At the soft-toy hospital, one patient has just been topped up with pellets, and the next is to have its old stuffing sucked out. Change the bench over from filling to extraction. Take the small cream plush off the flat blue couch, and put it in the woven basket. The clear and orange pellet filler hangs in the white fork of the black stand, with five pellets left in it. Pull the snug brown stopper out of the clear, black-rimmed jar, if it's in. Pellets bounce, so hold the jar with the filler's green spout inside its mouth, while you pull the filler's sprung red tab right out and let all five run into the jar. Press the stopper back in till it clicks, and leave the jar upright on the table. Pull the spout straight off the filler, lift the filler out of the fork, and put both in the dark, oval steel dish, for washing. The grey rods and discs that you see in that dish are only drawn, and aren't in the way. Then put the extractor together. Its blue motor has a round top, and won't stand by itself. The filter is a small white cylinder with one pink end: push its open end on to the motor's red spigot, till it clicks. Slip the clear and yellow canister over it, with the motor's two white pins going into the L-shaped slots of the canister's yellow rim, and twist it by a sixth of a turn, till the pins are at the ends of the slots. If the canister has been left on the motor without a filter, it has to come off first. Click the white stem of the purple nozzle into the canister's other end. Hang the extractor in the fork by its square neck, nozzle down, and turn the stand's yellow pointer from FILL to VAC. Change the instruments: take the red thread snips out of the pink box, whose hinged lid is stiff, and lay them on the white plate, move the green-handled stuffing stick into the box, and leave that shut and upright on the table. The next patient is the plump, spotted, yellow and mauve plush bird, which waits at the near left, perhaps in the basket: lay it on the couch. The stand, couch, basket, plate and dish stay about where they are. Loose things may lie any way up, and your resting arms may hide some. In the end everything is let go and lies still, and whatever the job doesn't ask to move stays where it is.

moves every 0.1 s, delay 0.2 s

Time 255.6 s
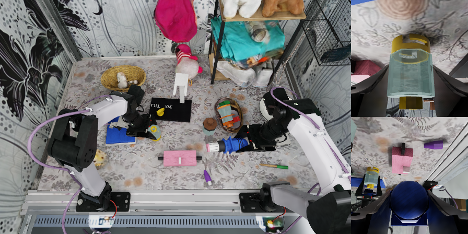C560 R552677320465593499513504401042 L473708348527596496516500599049

R502502500
hold
hold
hold
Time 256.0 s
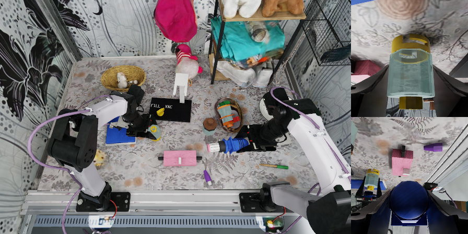C560 R553677320466594499513504401042 L473708348527596496516500599049

hold
R507499509505497498490 L501483499
R515498517510494496490 L501467499501501499490
R514497517510494497490 L508456493509508494490
R509497514508495498490 L517446491520515488490
R503496510505495499490 L526447487530522482490
R500495508504496499490 L531457480534527478490
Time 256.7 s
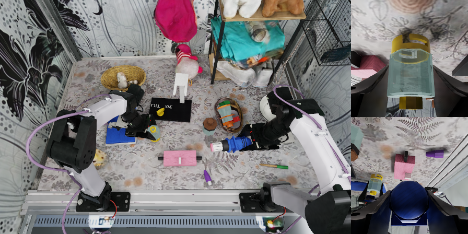C560 R556678322468595503515508401042 L474704347527596495517500599049

R500495507503497499490 L533470478534530477490
R500495507503498500490 L534474482536531476490
R500494507503498500490 L537469488539532474490
R500494507503498500490 L539463490542533473490
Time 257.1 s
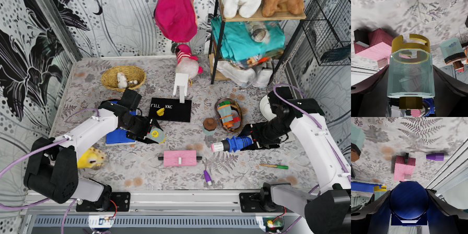C560 R557678322469595503517509402042 L480695338543589512536471589049

R500494506503498500490 L540459490544533472490
R500494507503498500490 L540458488545533471490
R500494507503498500490 L540458486545533471490
R500494507503498500490 L539456485546534470490
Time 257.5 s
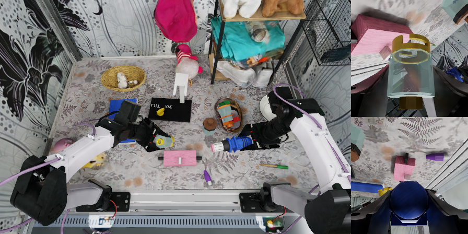C560 R557678322469595503517509402042 L489691331565573521548439563049

R500494507503498500490 L539453484547534470490
R499494507503499500490 L538451483548534469490
R499495506 L536451481548533469490
R500497504 L534454480547533469490
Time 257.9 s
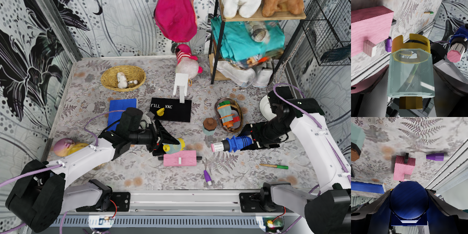C560 R557678323469595504518510402042 L498686325585550518544414527049

R500498503 L532459482542528472490
R500498503 L531461484538525474490
R500498502 L533466492530517480490
R500498502 L535469499523511484490
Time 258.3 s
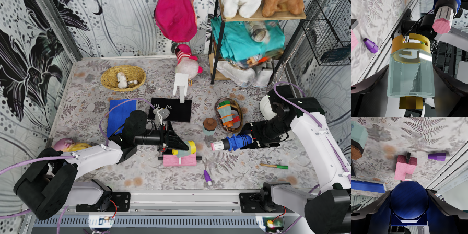C560 R557677323469595505518511402042 L509679319597524502524404485049

R500498502 L527470505519506487490
R500498502 L519467510517502488490
R500498502 L511468511516500489490
R500498502 L508471511514499490490
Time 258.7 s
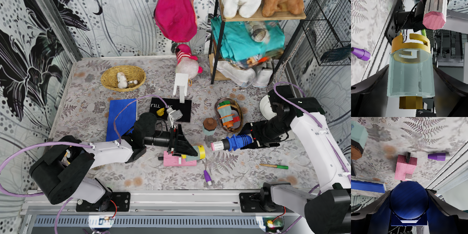C560 R557677323469595505518511402042 L516679316598519493517404477049

R500498502 L508472510513500490490
R500499502 L508472510513500490490
L508472510513500490490
L507473510512500491490
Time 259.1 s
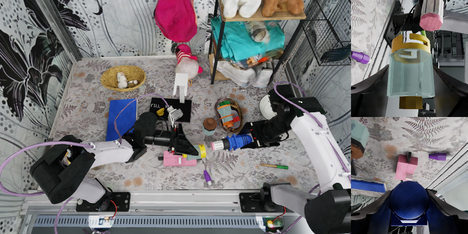C560 R557677324469595506518512402042 L516678316598517494515405474049

L507474510512499491490
L507474509512500492490
L507474509512500492490
L507475509512500492490
L507474509511499492490
L507474509511499492490
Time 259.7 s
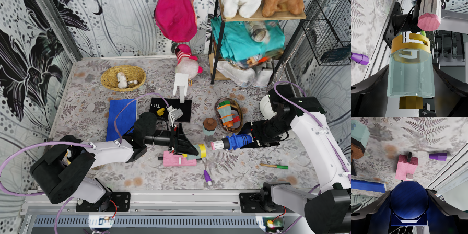C560 R557677324469595505518512402042 L516678316598517494515405474049

L507474509511499492490
L507474509511500492490
L507474509511500492490
L507474509511500492490
L500500500500500500490
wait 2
L501496501
